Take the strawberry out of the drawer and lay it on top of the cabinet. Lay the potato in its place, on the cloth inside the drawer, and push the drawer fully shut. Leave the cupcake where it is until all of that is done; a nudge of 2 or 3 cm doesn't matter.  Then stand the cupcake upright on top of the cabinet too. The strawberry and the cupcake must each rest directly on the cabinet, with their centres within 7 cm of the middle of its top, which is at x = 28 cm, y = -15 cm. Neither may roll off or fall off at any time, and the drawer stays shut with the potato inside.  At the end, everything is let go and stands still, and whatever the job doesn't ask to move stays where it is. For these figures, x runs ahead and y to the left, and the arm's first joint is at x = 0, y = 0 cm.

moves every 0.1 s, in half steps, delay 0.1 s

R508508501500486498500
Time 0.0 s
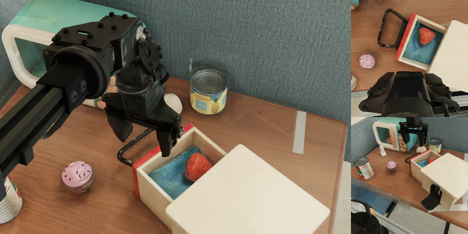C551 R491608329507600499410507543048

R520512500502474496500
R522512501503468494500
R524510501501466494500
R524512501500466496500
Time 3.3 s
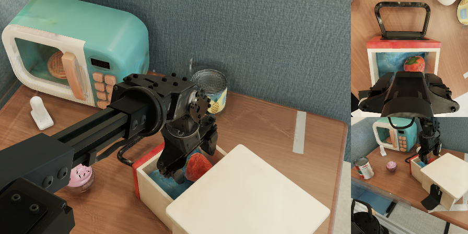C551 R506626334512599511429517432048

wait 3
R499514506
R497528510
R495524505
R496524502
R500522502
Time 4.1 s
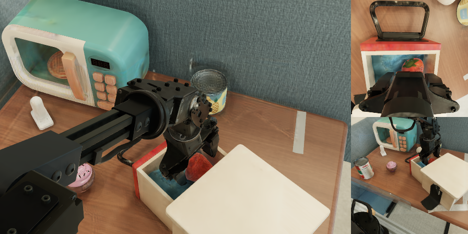C551 R507630336513598513429519432048

R500524500
R498514500
R498514500
R500516502
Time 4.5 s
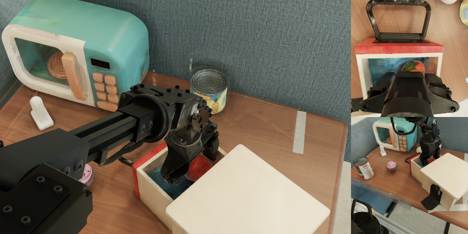C551 R507632336513598513429518432048

R500520500
R500518500
R498516500
R496512500498498500494
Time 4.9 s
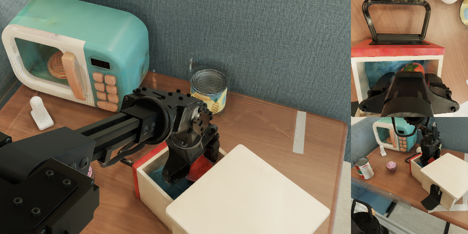C551 R507635337513598513429519432048

R496510498498498500494
R496508496496500502488
R496506496496500502488
R496506496496500502488
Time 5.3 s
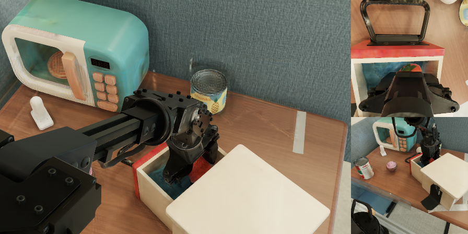C551 R507635337514598514429520432039

R496506498496500502488
R496506496498500502488
R498504496498500502494
R498502498498500500494
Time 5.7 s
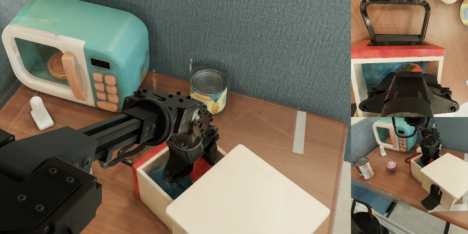C551 R507635337514598514429520432037

R498502498498500500494
R498502500498500502504
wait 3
R498470500
R496442500
R496428502
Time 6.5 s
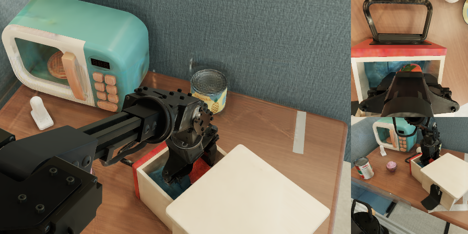C551 R506634335510599508429513431037

R498426504506500497500
R501424508509500495500
R503422510509500495500
R503424508509500495500
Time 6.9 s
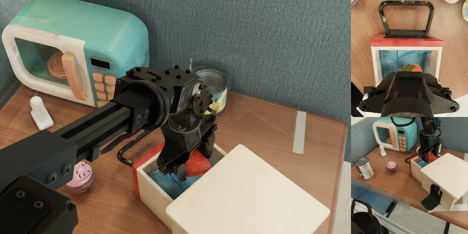C551 R505622333509599506428511431037

R503428508509500495500
R503450508509500495500
R503474508508500497500
R501486506506500497500
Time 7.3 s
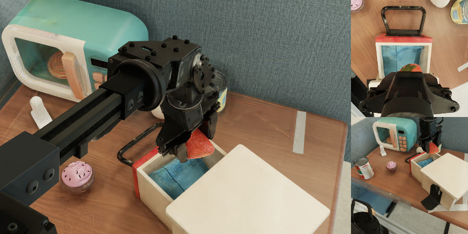C551 R505615334510599507428512431037

R503486506506500497500
R501484506506500497500
R501486506506500497500
R501488506506500497500
R502494504
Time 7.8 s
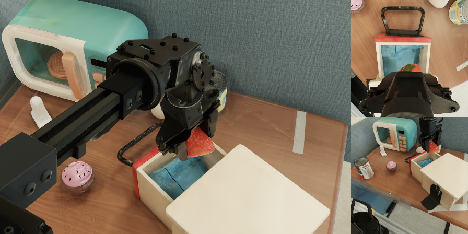C551 R505614334511599508428513432037

R502496502
hold
hold
hold
hold
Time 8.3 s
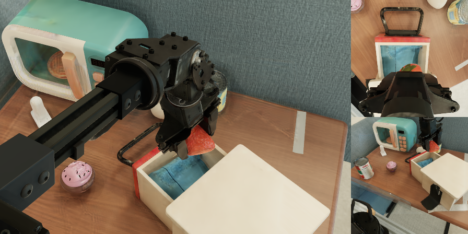C551 R506613334511599509428514432037

hold
R519500490
R539500478
R552502470
R560504465
R556506466
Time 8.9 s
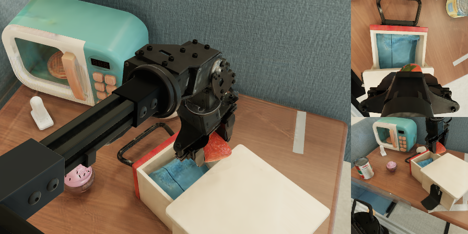C551 R513613330512599510430516430037

R550506472
R537508478
R528514483
R522522486
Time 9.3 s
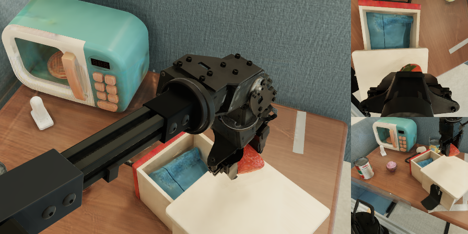C551 R521612326513598512430518431037

R520522488
R514518487
R507520491
R505520495
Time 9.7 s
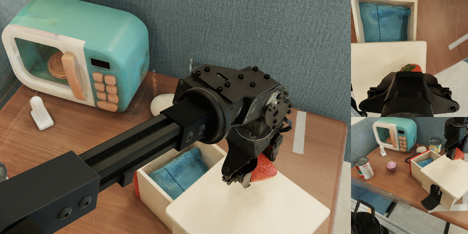C551 R525614325514598513429519432037

R502522496
R500524496
R499522494
R499516494
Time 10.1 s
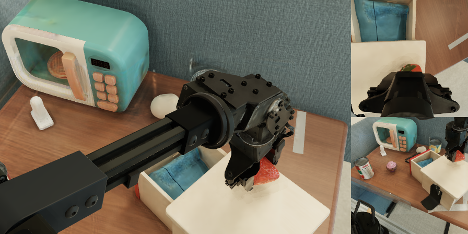C551 R525617325514598513429519432037

R498512496
R498508496
R498510496
R498510496
R498508496
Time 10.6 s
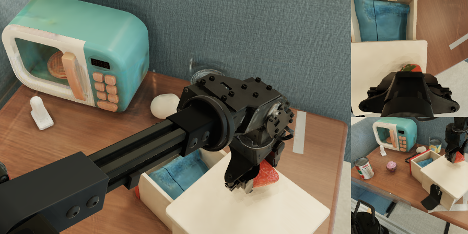C551 R525617324514598513429519432037

R500506498
hold
hold
hold
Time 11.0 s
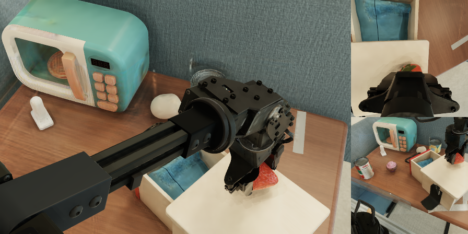C551 R525618324513598513429518432037

hold
R500500500498500500514
R500500500498500500512
R500502500500500502508
hold
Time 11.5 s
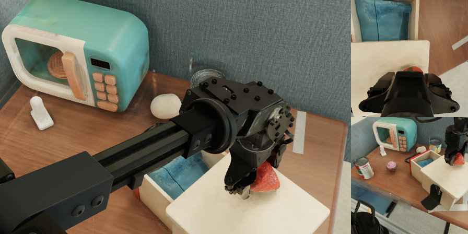C551 R525618324513598512429518432048

hold
hold
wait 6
R500466500
R500434500
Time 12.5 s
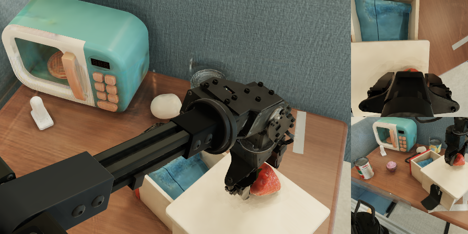C551 R524618323510599510429514431048

R504422504500492498500
R502424502498482498500
R491446523498476498500
R479470542496472500500
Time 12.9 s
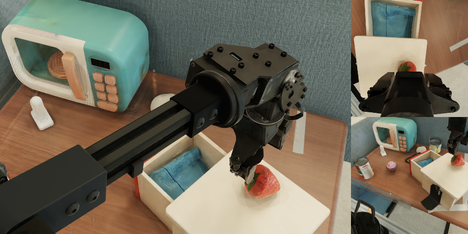C551 R525605324508599509436512425048

R470500553496472500500
R463516560496474500500
R465530558494476501500
R467528559496476502500
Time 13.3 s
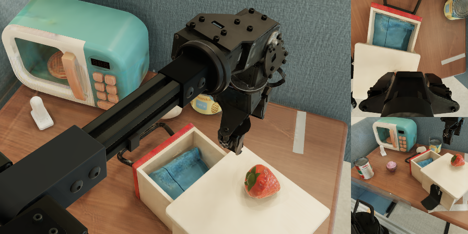C551 R519606334506599508449510414048

R467530559496476502500
R467530559496478500500
R465530558496478500500
R465528560496476500500
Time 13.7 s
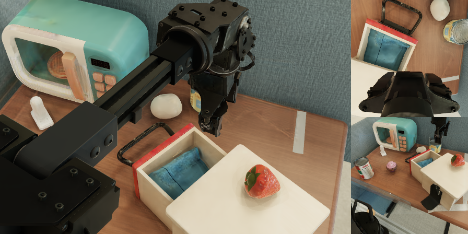C551 R512612345503600506463507408048

R465528560496476500500
R465530558496476502500
R465532554494476501500
R465532554494478501500
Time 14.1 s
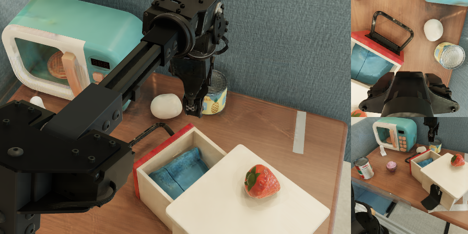C551 R506617357501600505478505403048

R463532556494478501500
R463534556494478501500
R476522533496486500500
R481522528498486500500
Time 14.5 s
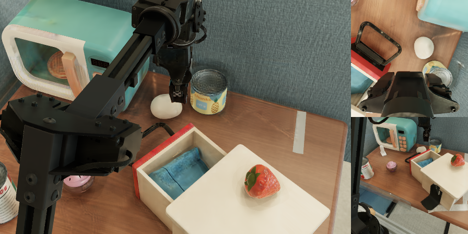C551 R500623367499600502491502400048

R480520530498484500500
R481524528496486500500
R482518520496488500500
R486518514498494500500
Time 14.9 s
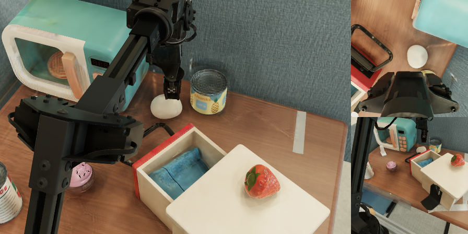C551 R497627372499600500500500400048

R493518509
R495516507
R493512509
R493512509500498498500
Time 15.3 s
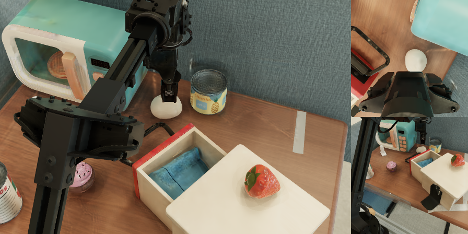C551 R497630373498600499501499400048

R493512509
R495512509
R495508509
R497502506
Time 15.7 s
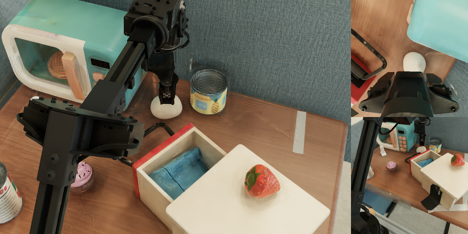C551 R496632374498600498502498400048

R497500506
R498500504
R498498504
R498498504
hold
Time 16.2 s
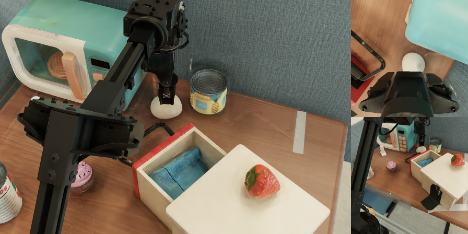C551 R496632374498600499502499400048

hold
hold
hold
R500520500
R500536500
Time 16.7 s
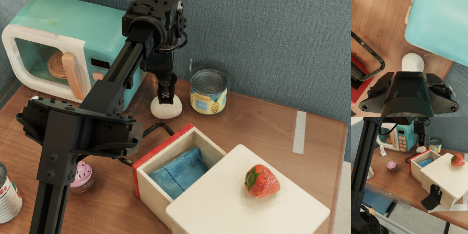C551 R496632375499600501502501400048

R500530498
R499532494
R498528496
R498528496
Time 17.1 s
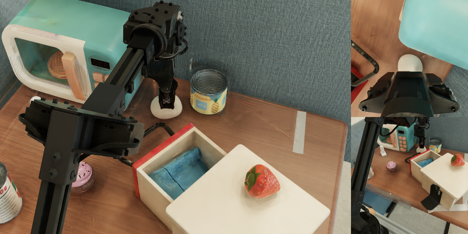C551 R496638375499600502502502400048

R498518496
R498516496
R498516496
R498520496
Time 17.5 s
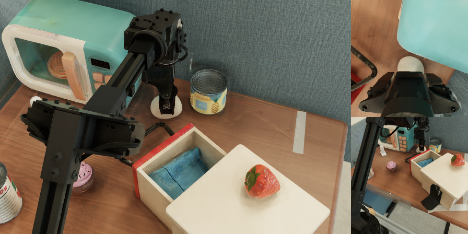C551 R496641375499600501502502400048

R498522496
R496520496
R496514496
R496508496498498502494
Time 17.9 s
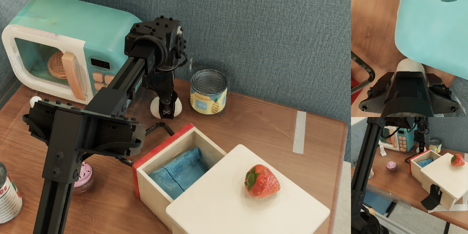C551 R496643375499600501502501400048

R498506498498498502494
R500506498498500500488
R498506496498500500488
R498504496498500502488
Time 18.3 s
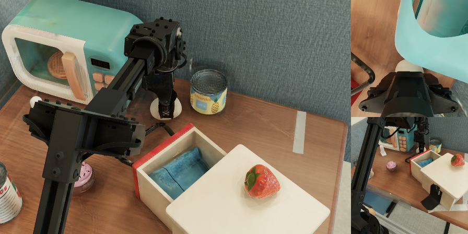C551 R496644375499600501502501400038

R500502498500500500488
R500502498500500500494
R500502498500500500494
R500502498498500500494
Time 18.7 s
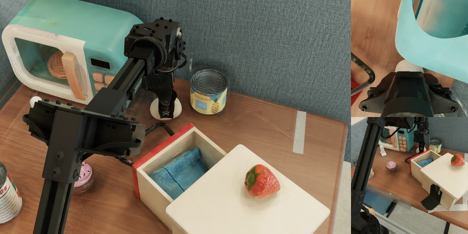C551 R496644375499600501502501400038

R500502500500500500504
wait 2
R500466502
R502430504
R502414504502514500500
R503416506506526499500
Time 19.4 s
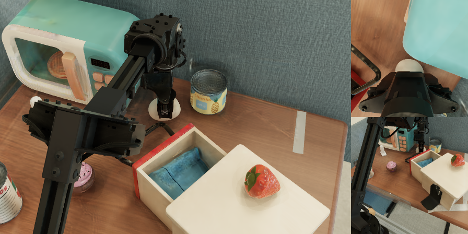C551 R495639373498600496499496400038

R508420487506530497500
R514428469506532497500
R516438453506534499500
R519450444506532499500
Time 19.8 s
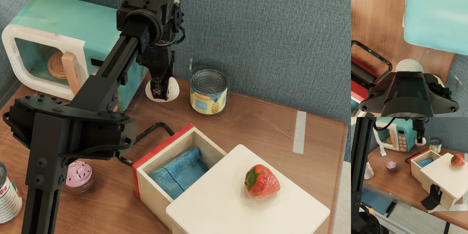C551 R494626369499600499479498402038

R523454438506532497500
R523454438506532497500
R521456438506532497500
R519456440506532497500
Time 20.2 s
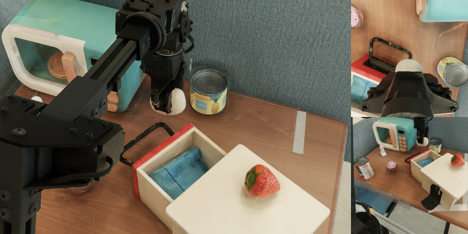C551 R498620356500600500458500409038

R521456438506532497500
R521458438506532497500
R521462438506534497500
R522464436507534495500
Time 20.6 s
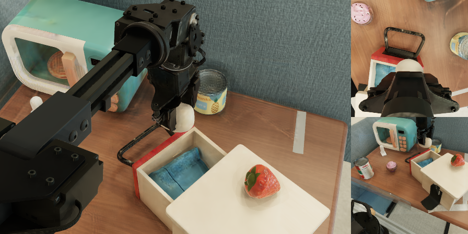C551 R501614344501600501439501420038

R518496448506526497500
R515524459506518497500
R511548475502512498500
R507554489502506500500
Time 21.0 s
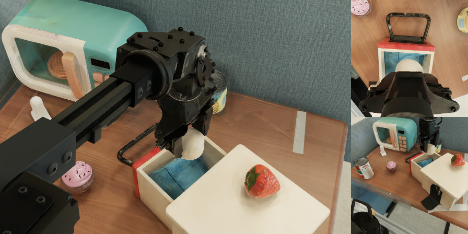C551 R504619335503600503430505429038

R505534495
R502528496
R504534500
R502534500
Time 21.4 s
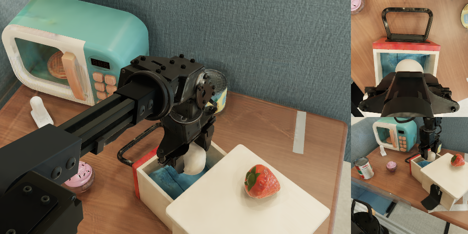C551 R504626335504600505429507430038

R502518500
R502514500
R504514502
R502516500
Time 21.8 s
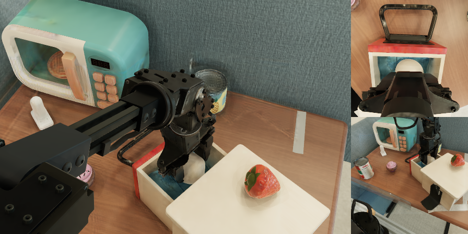C551 R504630335504600505429506430038

R502514500
R502512500
R502512500
R500516500
